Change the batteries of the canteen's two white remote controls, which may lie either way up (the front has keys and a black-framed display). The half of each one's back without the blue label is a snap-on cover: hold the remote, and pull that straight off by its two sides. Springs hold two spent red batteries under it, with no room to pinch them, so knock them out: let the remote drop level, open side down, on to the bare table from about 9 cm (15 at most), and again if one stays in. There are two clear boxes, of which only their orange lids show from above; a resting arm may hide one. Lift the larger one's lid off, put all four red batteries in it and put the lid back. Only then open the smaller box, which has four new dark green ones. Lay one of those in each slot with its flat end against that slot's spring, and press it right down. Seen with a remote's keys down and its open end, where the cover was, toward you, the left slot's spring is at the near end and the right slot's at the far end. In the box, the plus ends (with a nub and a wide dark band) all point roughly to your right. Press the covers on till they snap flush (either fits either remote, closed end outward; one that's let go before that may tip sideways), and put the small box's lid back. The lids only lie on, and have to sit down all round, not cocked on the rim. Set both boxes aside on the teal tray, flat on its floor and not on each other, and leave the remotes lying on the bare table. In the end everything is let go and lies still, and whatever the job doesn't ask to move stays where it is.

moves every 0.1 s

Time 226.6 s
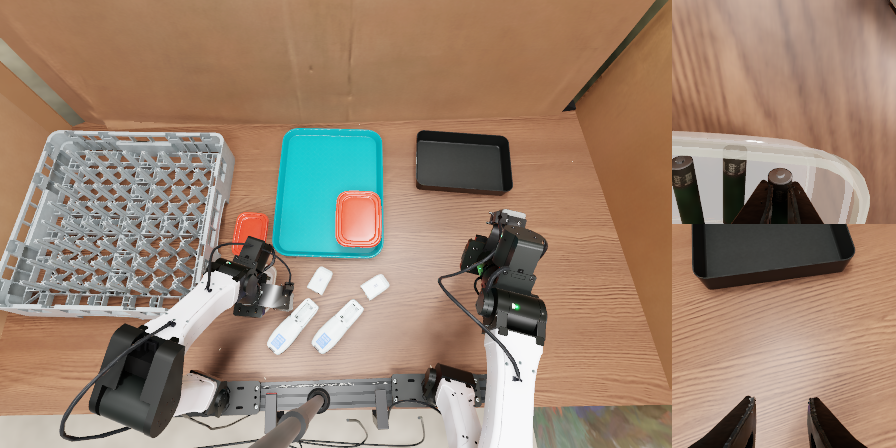C568 R575679314519570569597498475021 L449733290499600498495498400009

L512452511507494495492
L519455511508488493492
L525463509508483491492
L530474504506478489492
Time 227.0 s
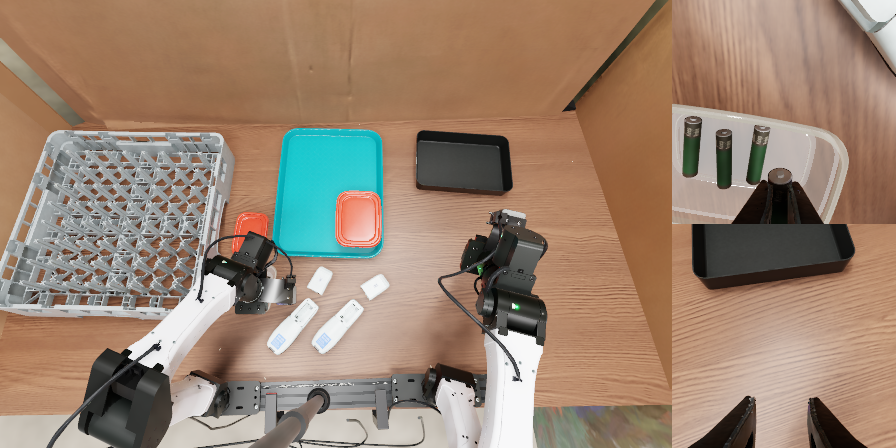C568 R575679314519570569597498475021 L453722291501600503505503400009

L533479501505475487492
L534480500505472486492
L534482500505471485492
L534483498504470485492
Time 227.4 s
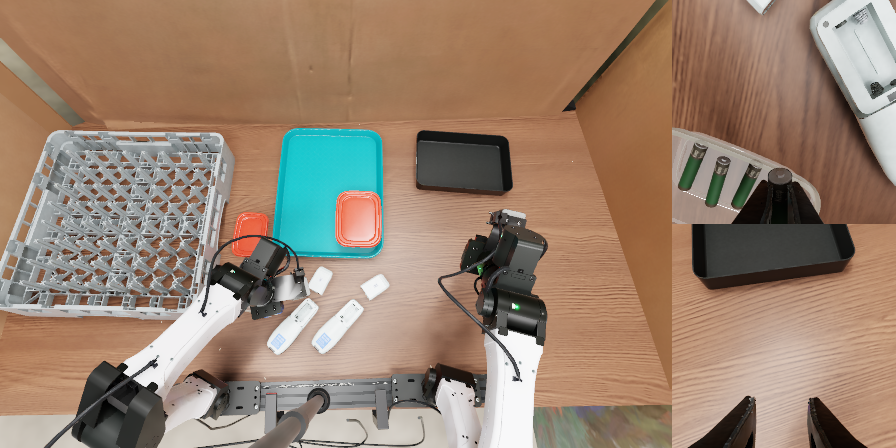C568 R575679314519570569597498475021 L461719291508599509526507404009

L532486495502470486492
L530489492501470486492
L529489493501470486492
L527490493501471487492
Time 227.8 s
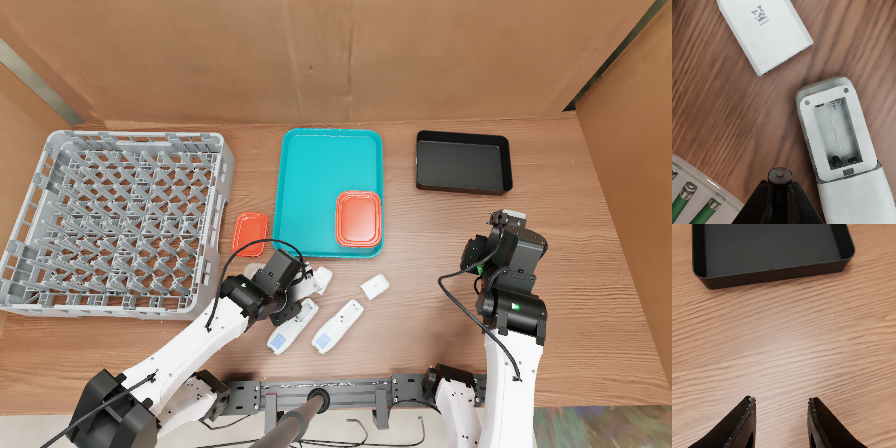C568 R575679314519570569597498475021 L472717289517597517554505416009

L525491495502472488492
L519499496502475490492
L512503498502479493492
L505503500501485496492
